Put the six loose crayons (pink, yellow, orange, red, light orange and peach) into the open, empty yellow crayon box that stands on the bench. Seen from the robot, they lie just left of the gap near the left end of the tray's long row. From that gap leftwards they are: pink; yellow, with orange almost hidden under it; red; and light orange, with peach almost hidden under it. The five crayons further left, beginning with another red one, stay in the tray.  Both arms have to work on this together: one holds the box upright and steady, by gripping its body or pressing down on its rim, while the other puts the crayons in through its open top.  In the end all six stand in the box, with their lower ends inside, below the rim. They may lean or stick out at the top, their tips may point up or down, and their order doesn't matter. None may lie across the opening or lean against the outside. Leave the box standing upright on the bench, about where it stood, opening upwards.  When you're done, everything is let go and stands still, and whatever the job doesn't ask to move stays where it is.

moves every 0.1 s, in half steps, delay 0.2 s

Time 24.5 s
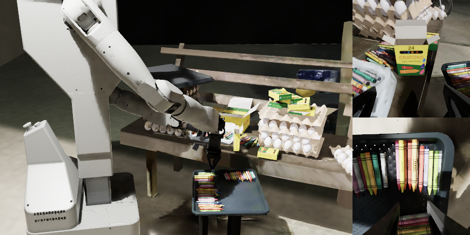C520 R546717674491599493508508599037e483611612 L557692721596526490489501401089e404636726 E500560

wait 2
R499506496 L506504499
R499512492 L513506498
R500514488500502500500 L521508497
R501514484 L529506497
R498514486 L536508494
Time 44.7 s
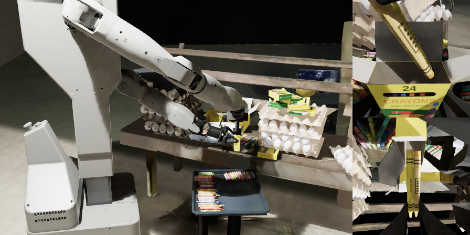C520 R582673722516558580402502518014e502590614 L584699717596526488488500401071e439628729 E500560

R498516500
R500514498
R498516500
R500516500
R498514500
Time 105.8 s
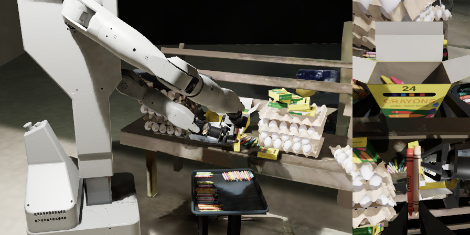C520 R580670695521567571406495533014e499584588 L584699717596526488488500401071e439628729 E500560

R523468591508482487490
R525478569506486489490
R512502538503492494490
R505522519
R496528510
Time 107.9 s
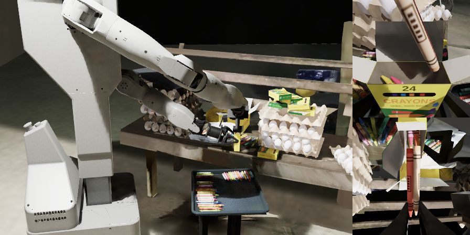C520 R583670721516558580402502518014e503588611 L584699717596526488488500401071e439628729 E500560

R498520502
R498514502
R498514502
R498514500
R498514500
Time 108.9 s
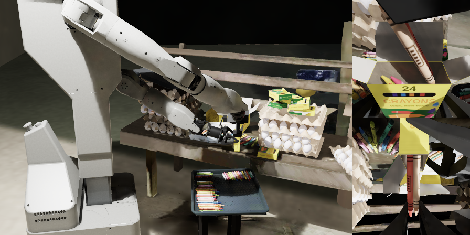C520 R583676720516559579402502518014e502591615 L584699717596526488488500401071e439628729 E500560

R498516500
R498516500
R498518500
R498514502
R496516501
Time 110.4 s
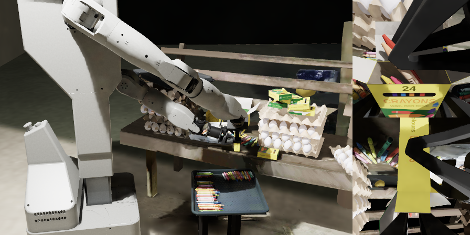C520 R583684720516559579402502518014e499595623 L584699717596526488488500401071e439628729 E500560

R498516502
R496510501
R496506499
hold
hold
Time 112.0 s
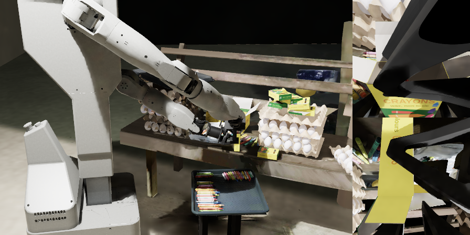C520 R579683721514558580401501517023e500594620 L584699717596526488488500401076e439628729 E500560

R514456488484502501500 L501502504
R511464494482502501500 L506496511
R504464503482500501500 L505496509
R502466500482498501500 L501496506
R506464499482500501500 L497496508
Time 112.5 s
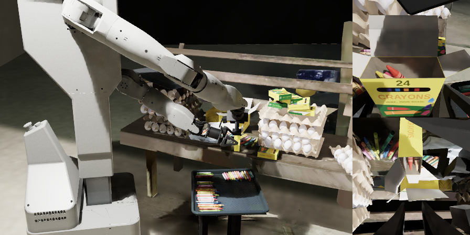C520 R581674718514568572402501518023e504587611 L583700716596527488487500401089e438628730 E500560

R513464494480502501500 L490496509
R513464494480500501500 L488494508
R511464496482500501500 L480500509
R508462499482500499500 L478502510
R506474501488500498500 L474498510
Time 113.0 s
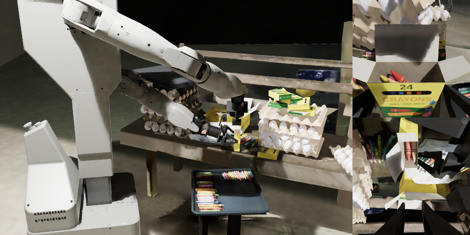C520 R581667718512580559402502517023e508580611 L582698717596526488487500401089e435629732 E500560

R506488503 L472494509
R504498501 L464492510
R502504498 L456492511
R502502498 L447492511
R500504498 L443492513
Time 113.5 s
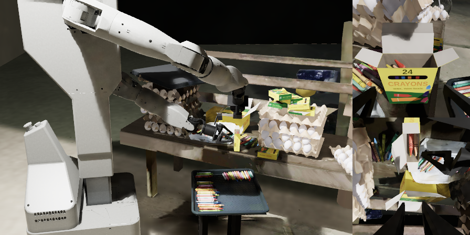C520 R581663718512583555401503517023e510576611 L575696718596526488487500401089e426632735 E500560

R502502498 L451494512
R502502498 L460496511
L480498509
R502504498 L493496505
hold
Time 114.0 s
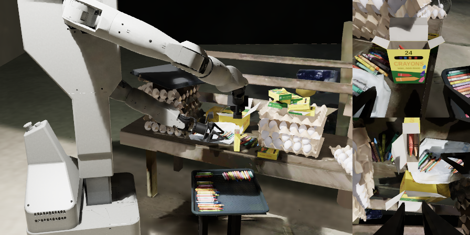C520 R581663718512583555401503517023e510576611 L564695719596527488487500401089e415634738 E500560

L504496503
L503496505
L501498504
L501498504
L501498504
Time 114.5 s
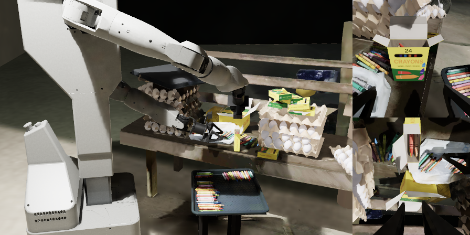C520 R582663718512583555401504517023e510576611 L564695719596527488487500401089e414634738 E500560

L503498505
L503498505
hold
hold
hold
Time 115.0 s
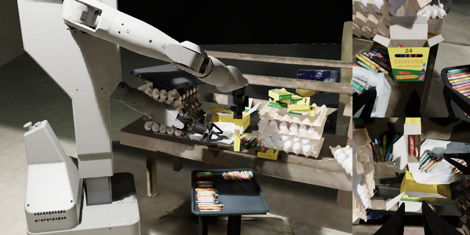C520 R582663718513583555402504517023e510576611 L564695719596527488487500401089e414634738 E500560

hold
hold
hold
hold
hold
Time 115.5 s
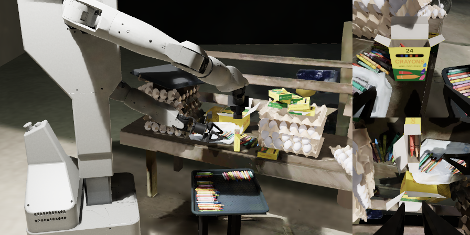C520 R582663718513583555402504517023e510576611 L564695720596527488487500401089e414634738 E500560

done
